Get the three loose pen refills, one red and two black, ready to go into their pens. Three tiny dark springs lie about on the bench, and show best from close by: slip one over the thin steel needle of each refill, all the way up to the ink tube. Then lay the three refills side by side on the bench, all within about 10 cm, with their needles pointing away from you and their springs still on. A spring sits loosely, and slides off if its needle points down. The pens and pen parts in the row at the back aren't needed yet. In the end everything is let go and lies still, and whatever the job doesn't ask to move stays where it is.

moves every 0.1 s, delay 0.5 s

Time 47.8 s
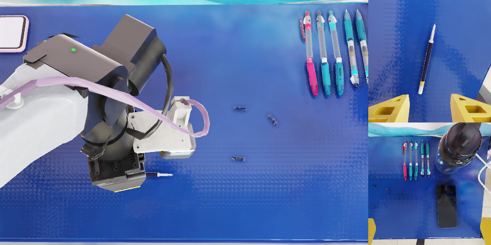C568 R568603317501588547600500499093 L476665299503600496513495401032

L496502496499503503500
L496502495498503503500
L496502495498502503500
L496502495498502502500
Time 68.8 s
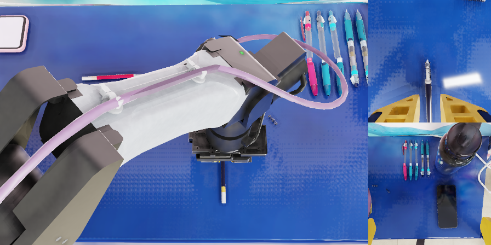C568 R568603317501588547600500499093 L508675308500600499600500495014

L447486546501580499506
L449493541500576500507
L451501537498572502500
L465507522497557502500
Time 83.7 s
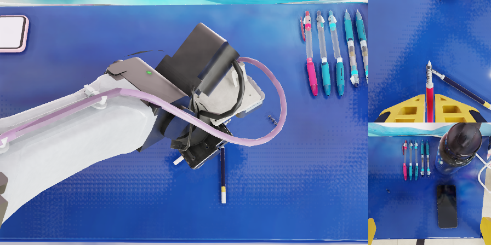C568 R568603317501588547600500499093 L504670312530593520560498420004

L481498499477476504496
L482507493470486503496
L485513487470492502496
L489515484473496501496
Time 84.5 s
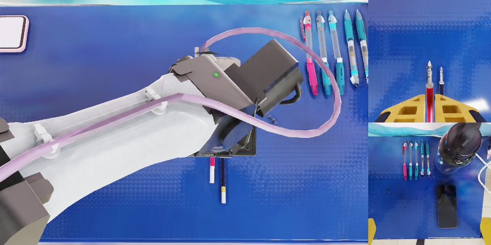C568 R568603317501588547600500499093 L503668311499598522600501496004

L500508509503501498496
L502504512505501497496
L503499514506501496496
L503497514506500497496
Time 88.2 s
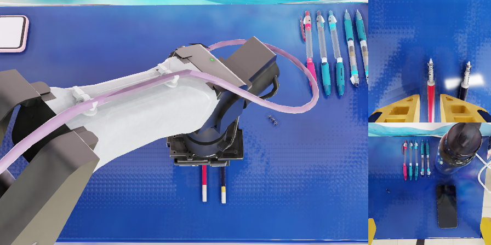C568 R568603317501588547600500499093 L501678307499600500600501498014

L480469506500516501500
L464471514500531500500
L453474520501543499500
L444481522501554499506
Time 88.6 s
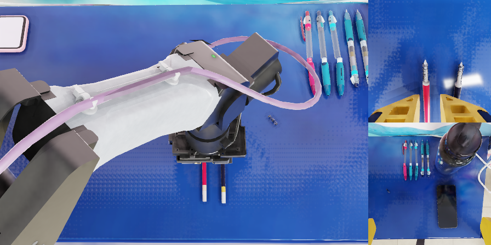C568 R568603317501588547600500499093 L502677307500600500600500498014

L439489519500562500506
L438494515499567501509
L439494515499569501506
L446495513500566500507
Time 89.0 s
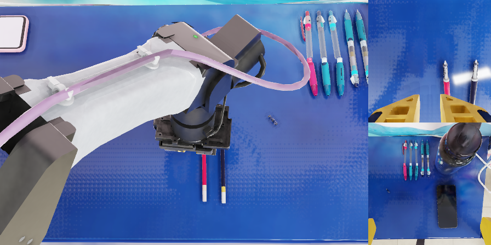C568 R568603317501588547600500499093 L497674310499600498599501487014

L452497511500561500500
L469498505500547500500
L482499500500535500500
L494499497500522500500
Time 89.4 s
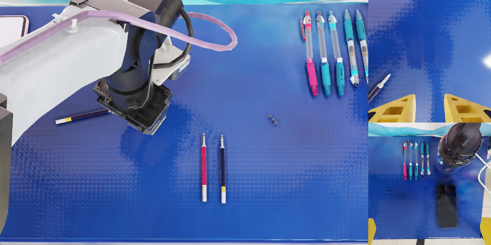C568 R568603317501588547600500499093 L475671321499600499577500436023

L498499495500513500500
L499499495500507500500
L499499495500504500500
L499499495
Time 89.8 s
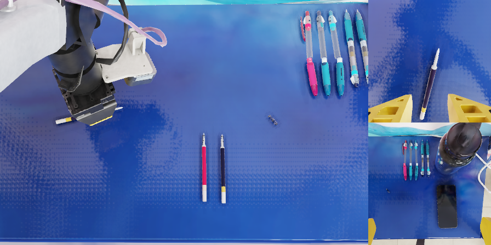C568 R568603317501588547600500499093 L459671327499600499537499407028

L499499495
L500499496
L500497498
L501496500
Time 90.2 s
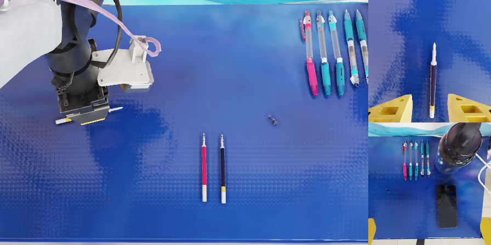C568 R568603317501588547600500499093 L459671327499600499523499403028

L501496500
L501496500
L501498500
hold
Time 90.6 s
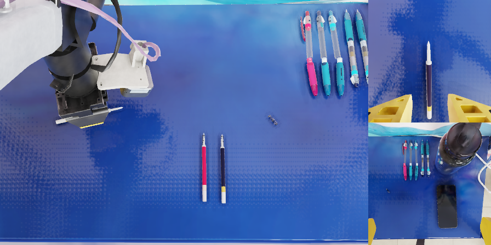C568 R568603317501588547600500499093 L458672326498600497522498402028

hold
hold
L501503500
L503506500
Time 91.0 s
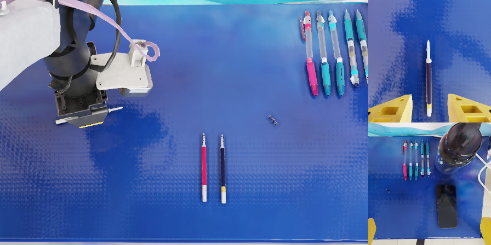C568 R568603317501588547600500499093 L458671326499600499522499402028

L504511501
L506515503
L506517504
L506519503
L505519502
L504520501
L503518501498500500492
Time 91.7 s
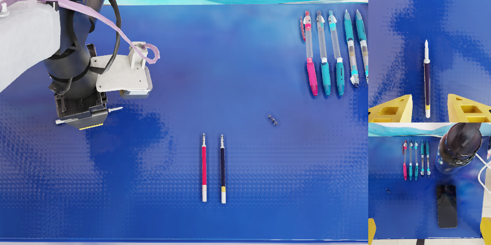C568 R568603317501588547600500499093 L458672325499600499522499402028

L503516500498499500492
L503514500498499500495
L503513500
L503512500
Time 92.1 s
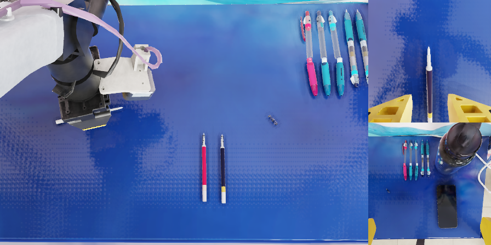C568 R568603317501588547600500499093 L459674326499600501521501402028

L503512499497499501500
L502510499
L502505500
hold
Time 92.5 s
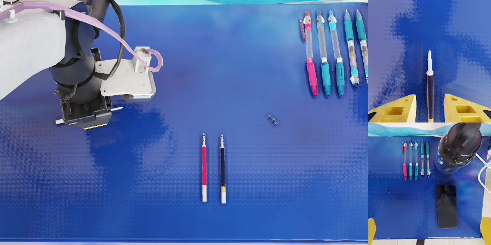C568 R568603317501588547600500499093 L459675326499600502521502402021

hold
hold
L500500501500500500479
L500500501500501500479
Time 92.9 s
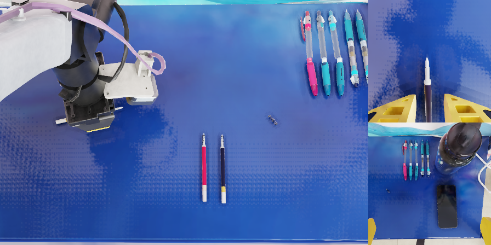C568 R568603317501588547600500499093 L460678326499600499521499402021

L500500501500501500494
hold
L500494501
L500489501
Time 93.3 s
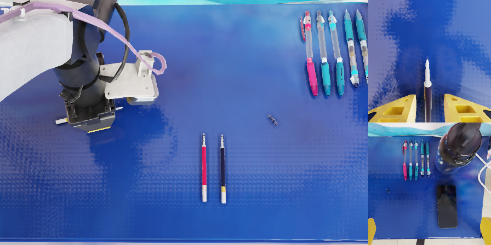C568 R568603317501588547600500499093 L460678326499600499522499402013

L502478501500499500496
L503469498500498500496
L519473492499486500496
L533478486498474501496
L555482480499456501496
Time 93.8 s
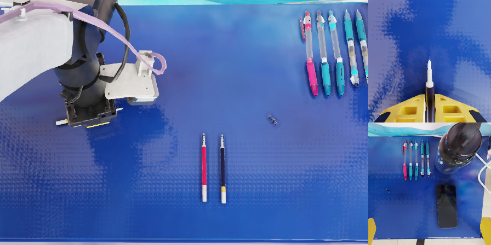C568 R568603317501588547600500499093 L460678326499600499522499402004

L568486478499441502496
L574491477497430502496
L573497477495423502496
L571499476494419502496
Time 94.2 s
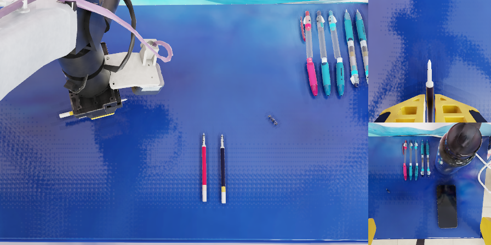C568 R568603317501588547600500499093 L462675328499600499524500403004

L574498474494416502496
L578497473494415502496
L580497472494414502496
L573500473494418502496
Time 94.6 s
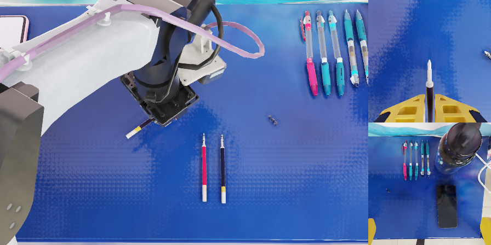C568 R568603317501588547600500499093 L489671322500600500566500425004

L565502474493423503496
L540509480494440504496
L517515486494457505496
L496515493495474506496
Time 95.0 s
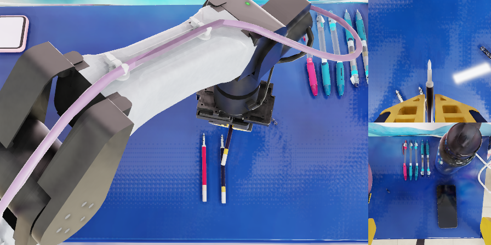C568 R568603317501588547600500499093 L515671317502600497599497484004

L492511500497484505496
L492505501499491503496
L493502501499495502496
L493502501499497502496
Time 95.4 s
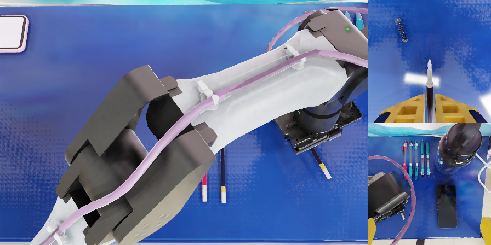C568 R568603317501588547600500499093 L539673310507600496590495544004

L493502501499497502496
L493502501499498502496
L493502501499498502496
L493502501
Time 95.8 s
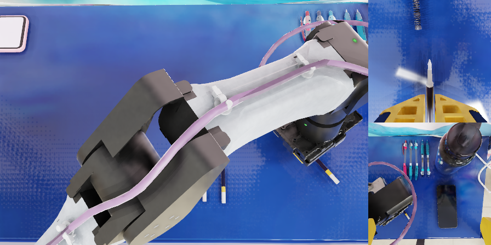C568 R568603317501588547600500499093 L539676309505600495582499558004

L493501502
L495500502
L496499501
L497499500
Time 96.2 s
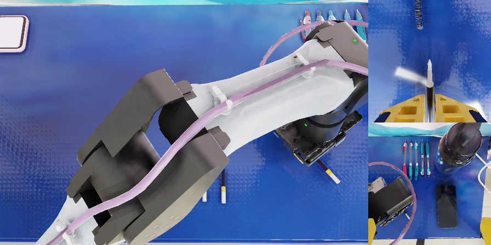C568 R568603317501588547600500499093 L539676309505600494581499559004

L498499499
L498499499
L498499499
L499499499
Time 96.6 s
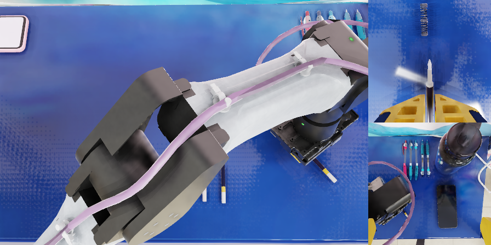C568 R568603317501588547600500499093 L538677309505600494580500560004

hold
hold
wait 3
L499501502
L497502504501501500496
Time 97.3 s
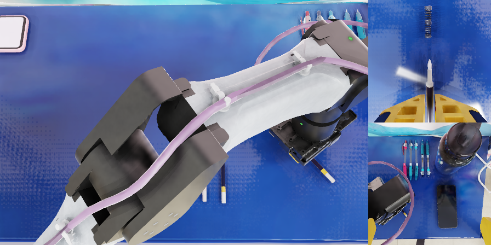C568 R568603317501588547600500499093 L538677309504600493580501560004

L496503505
L495504506501502500496
L497502507501503499496
L498501507501503498496
L499500507502503498496
L500500507502503498496
L501499507502503498496
L501499507502503498496
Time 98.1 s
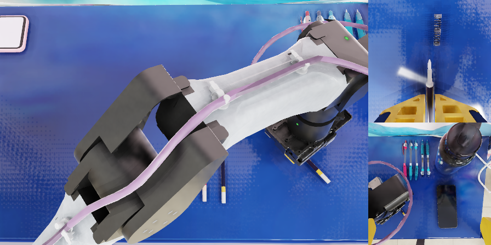C568 R568603317501588547600500499093 L536678309502600492579503561004

L501499507502503498496
L502499507502503498496
L502499507502502498496
L502499507502502498496
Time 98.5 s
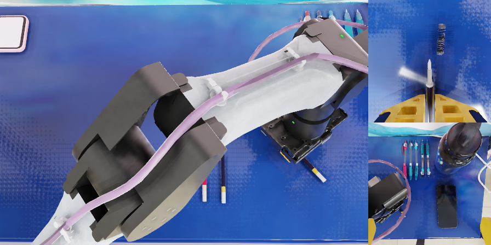C568 R568603317501588547600500499093 L535678310502600492580504560004

L502499506502502498496
L502499506502501498496
L502499506
L503499502
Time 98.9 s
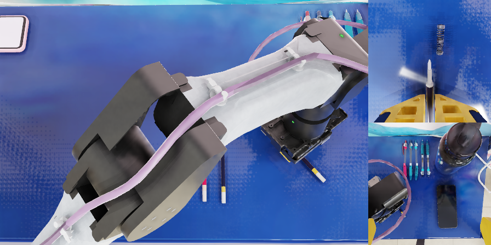C568 R568603317501588547600500499093 L535678310502600492580504560004

L503499499
L502499499
L502499499
L502499499
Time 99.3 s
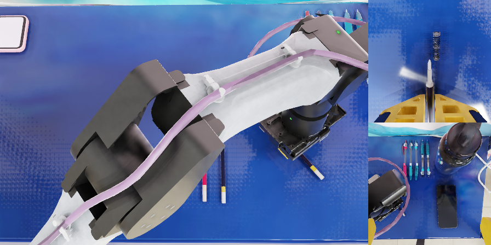C568 R568603317501588547600500499093 L534678311502600492581503559004

hold
hold
L501499501501502500496
L501499500500504500496
L501499500500504500496
L501499500500503500496
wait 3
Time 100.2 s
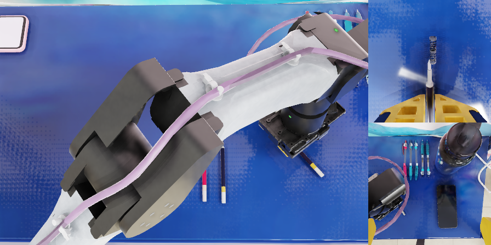C568 R568603317501588547600500499093 L534678312503600492581502559004

hold
hold
L501498499
L500497499500499500496
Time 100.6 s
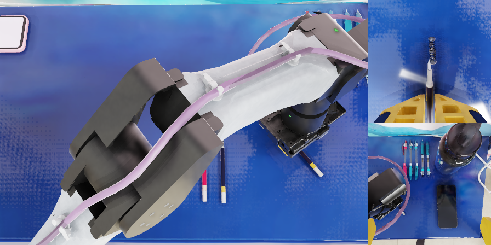C568 R568603317501588547600500499093 L535678312503600493582501557004

L501496496
L501496493
L502496492
L502496492
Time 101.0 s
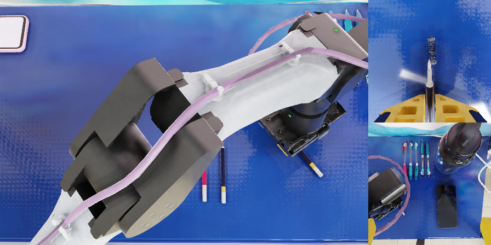C568 R568603317501588547600500499093 L535678312503600493583501556004

L503497492
L505497491499496501496
L504497491499495501496
L502499492499495502496
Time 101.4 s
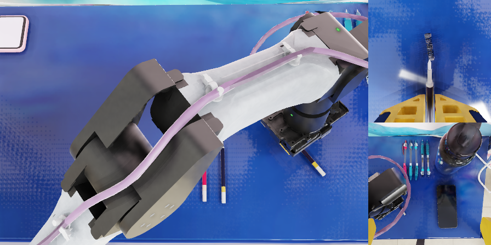C568 R568603317501588547600500499093 L536678312504600494583500556004

L499501494498495502496
L498501496498496502496
L497502497498496503496
L496502496498496503496
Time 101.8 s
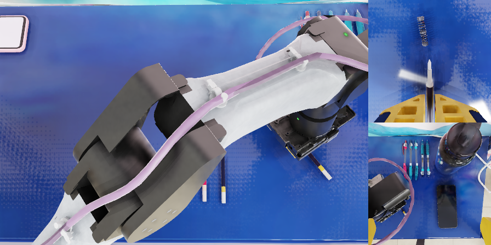C568 R568603317501588547600500499093 L538677311505600495584499555004

L496503496498496503496
L494505495498497503496
L495505496498498503496
L496505496499499502496
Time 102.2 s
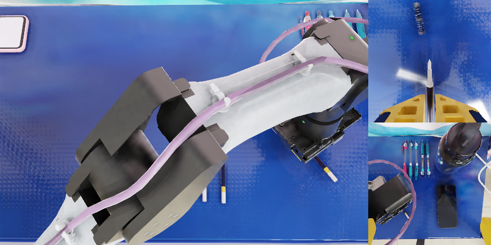C568 R568603317501588547600500499093 L539676310506600495583498556004

L497505497
L498505497
L497505498
L497505499
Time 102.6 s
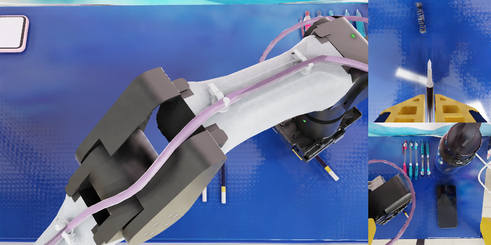C568 R568603317501588547600500499093 L539675310505600495582499557004

L498503500
hold
hold
hold
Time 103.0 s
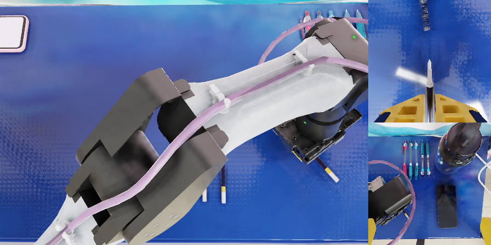C568 R568603317501588547600500499093 L539676309505600494581499558004

L500502504500497500496
L501503507500493500496
L501504510500491500496
L502504511500491500496
L502500511501493499496
L502498513501494498496
L500498513501496498496
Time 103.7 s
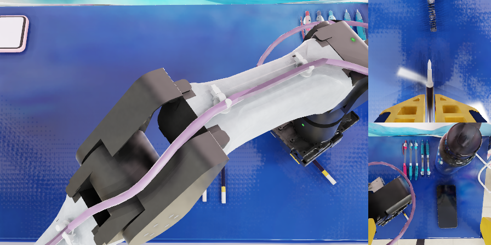C568 R568603317501588547600500499093 L538677309504600494581501559004

L499498514501496498496
L498499514501497498496
L498499514501498498496
L500499512
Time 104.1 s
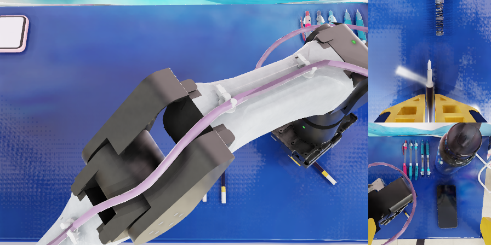C568 R568603317501588547600500499093 L538678309502600493578503563004

L501499510
L502498509
L502499508
L502499508
